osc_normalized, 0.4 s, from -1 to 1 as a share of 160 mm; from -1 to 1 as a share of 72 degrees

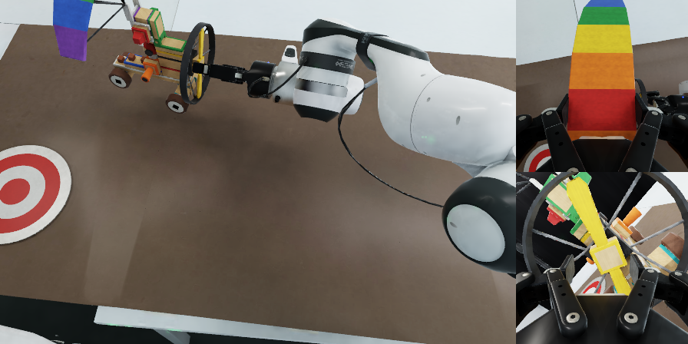R 615 201 194, 16 99 -2, 66 -12 -74, 64. L 655 325 467, 50 -9 -86, -18 -98 0, 75. Camera -7 8 859, 49 6 -87, 10 -99 -1

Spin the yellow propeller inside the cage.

[0.000, -0.005, -0.002, 0.000, -0.001, 0.004, -0.46, 0.000, 0.000, 0.000, 0.000, 0.000, 0.000, 0.22]
